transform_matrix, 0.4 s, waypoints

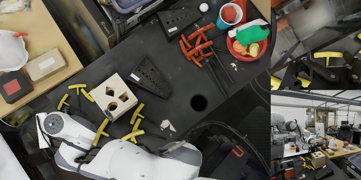R 687 262 13, 2 1 -100, 77 -64 1, 88. Camera 474 108 1387, 8 -11 -99, -74 -67 1
matrix: 0.639 0.769 0.017 0.687 0.769 -0.639 0.009 0.262 0.018 0.007 -1.000 0.013; gripper: 0.088

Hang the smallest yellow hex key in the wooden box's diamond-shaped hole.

matrix: 0.642 0.767 0.020 0.691 0.767 -0.642 0.015 0.260 0.025 0.006 -1.000 0.006
